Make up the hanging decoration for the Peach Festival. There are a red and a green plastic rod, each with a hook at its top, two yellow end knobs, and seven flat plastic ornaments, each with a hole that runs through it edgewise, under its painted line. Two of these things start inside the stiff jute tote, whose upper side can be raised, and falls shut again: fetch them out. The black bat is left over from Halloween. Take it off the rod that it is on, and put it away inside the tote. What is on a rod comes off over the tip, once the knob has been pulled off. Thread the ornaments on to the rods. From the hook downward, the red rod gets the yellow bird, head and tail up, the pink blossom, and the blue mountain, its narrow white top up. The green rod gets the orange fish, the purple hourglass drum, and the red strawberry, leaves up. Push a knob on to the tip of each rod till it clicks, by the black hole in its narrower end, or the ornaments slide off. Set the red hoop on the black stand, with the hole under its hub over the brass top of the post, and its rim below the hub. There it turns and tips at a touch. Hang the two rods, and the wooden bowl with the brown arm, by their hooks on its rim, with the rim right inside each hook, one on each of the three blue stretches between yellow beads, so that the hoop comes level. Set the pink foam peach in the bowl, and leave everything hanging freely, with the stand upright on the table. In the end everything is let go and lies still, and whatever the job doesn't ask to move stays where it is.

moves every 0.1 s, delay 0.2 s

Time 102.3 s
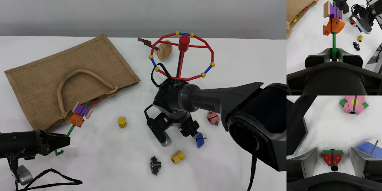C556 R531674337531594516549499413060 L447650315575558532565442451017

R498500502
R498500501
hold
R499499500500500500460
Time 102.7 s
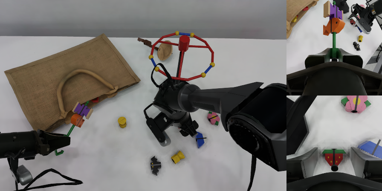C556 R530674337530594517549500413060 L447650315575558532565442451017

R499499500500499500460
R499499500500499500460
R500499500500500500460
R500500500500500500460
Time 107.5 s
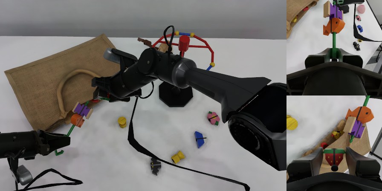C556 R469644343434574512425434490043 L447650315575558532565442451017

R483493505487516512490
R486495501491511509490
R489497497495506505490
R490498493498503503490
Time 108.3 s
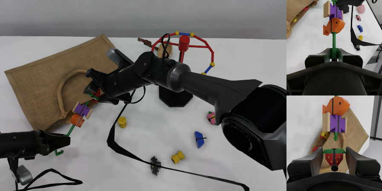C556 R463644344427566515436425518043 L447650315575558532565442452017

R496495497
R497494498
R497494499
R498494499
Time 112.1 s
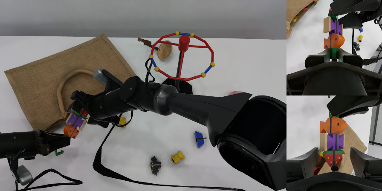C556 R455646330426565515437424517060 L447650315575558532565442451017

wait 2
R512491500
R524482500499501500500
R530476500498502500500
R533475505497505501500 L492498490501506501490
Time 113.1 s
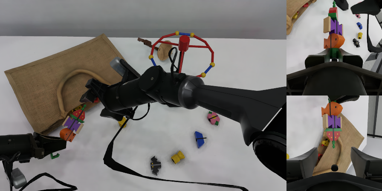C556 R466636331426565519439424523062 L445650313576558530565442451017

R537485501494508498500 L497496478503517504490
R539489497493508497481 L501496480503518503490
R542494494491508496481 L504496481504518503490
R540497492491508495489 L505496483504517503490
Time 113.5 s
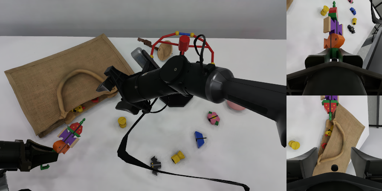C556 R479628333429566524443425534058 L441650304578561516556445438017

R541503490489508494500 L511496485504519503490
R542508487487509493500 L516497486504521502490
R537510489488508494500 L516497488503518502490
R534515488488508493500 L524495494502515502490
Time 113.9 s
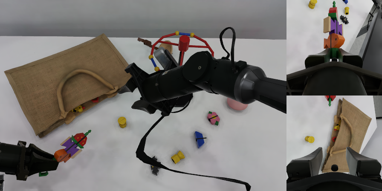C556 R490626330433570524444431545044 L443649299578562506547447429017

R533518487487508492500 L533494498500512502490
R530518487488508493500 L535494501499509501490
R529521486487507493500 L537493506498502501490
R527524486487507492500 L538491509497497501490
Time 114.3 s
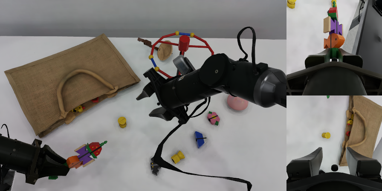C556 R502629325441578521445442561044 L453648295577563490533447421017

R526525486487506492500 L539490511496494501490
R525528485487506492500 L541488510494491500490
R524531484486506491500 L541486510493488499490
R522532483486505491500 L540485511494487499490
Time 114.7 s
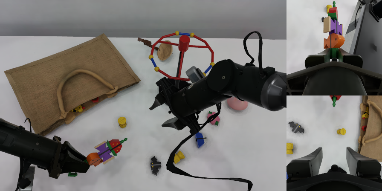C556 R510635321447584515447454572044 L465645296577563487534443425017

R521537481484505491500 L526489509496491499490
R520541478483505490500 L512494506499495500490
R519540479484504491500 L504497504
R514528485489502493500 L502498504
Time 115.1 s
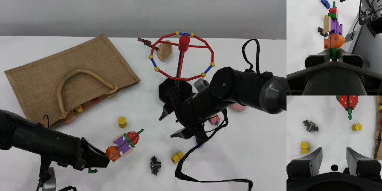C556 R515644316454589507449467580044 L476642298579561491542437435017

R512523486491501494500 L501498503
R510522486491501494500 L501497503
R510523486491501494500 L501498503
R509521486491501494500 L501499502
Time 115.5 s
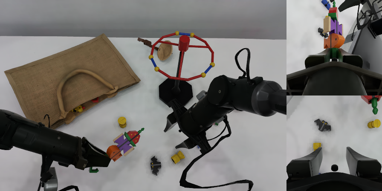C556 R519651312460591500450478584044 L477642298578562492543437435017

R508518487492500495500 L500499502
R507516488493500496500 L500499502
R507515488494500496500
R507515488494500496500
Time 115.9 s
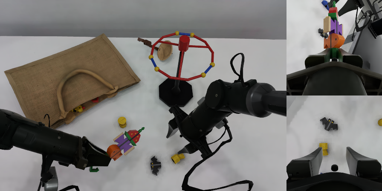C556 R520655310463593495450485585044 L477642298578562493543438434017

R506514489494500496500
R506513490494500496500
R505511492495500497500
R504509493496500497500
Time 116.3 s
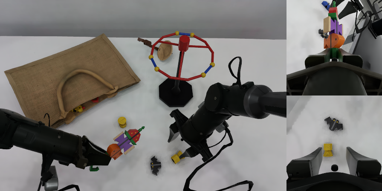C556 R521658308464593492450488586044 L477642299578562493543438434017

R504507493496499497500
R504507493497499498500
R504507494497499498500
R503507493497499498500
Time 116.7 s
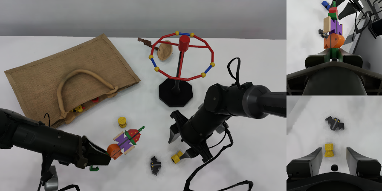C556 R522659307465593491451490586044 L477641299578562493543438434017

R502505495497499498500
R502503496
R501501498
hold
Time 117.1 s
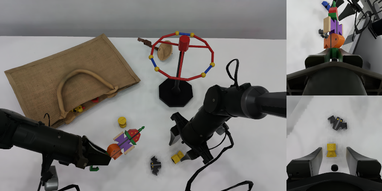C556 R522660306466594489450492586044 L477641299578562493543438434017

hold
hold
hold
hold
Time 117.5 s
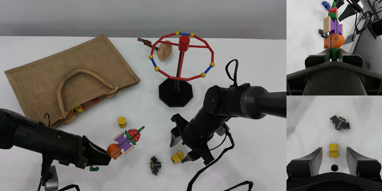C556 R523660306467594488450494586044 L477641299578562493543438434017

hold
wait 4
R499510499
R499519499500501500500
R499518500
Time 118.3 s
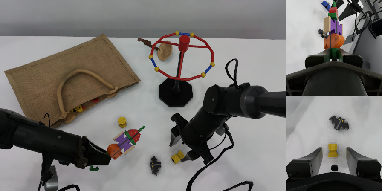C556 R523660306467594488450493586044 L477641299578562493543438434017

R498518500
R498517499
R499517497
R499513497
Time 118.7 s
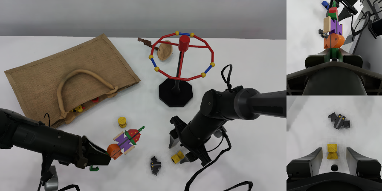C556 R522666306467594488450494587044 L477641299578562493543438434017

R500511498
R500510498
R500510498
R500511497
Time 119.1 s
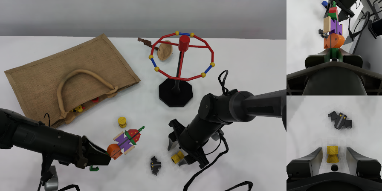C556 R522670306467594488450494587044 L477641299578562493543438434017

R500511497
R500509497
R501506498
R501504498
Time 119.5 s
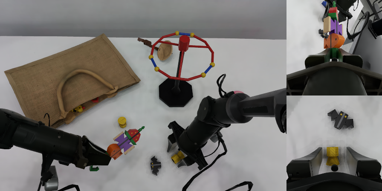C556 R521672306467594488450494587044 L477641299578562493543438434017

R501503498
R501502498
R501502498
R501502498
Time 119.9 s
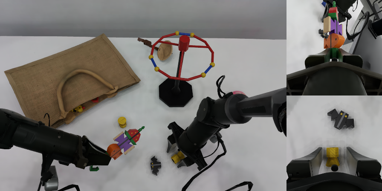C556 R521673306467594488450494587044 L477641299578562493543438434017

hold
hold
R500500499500500500460
R500500500500500500460
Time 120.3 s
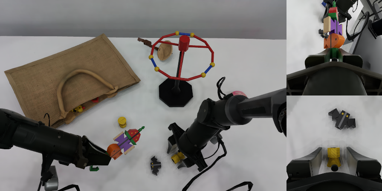C556 R522674305467594488451494587044 L477641299578562493543438434017

R500500500500500500470
R500500500500500500479
R500500500500500500479
R500500500500500500479
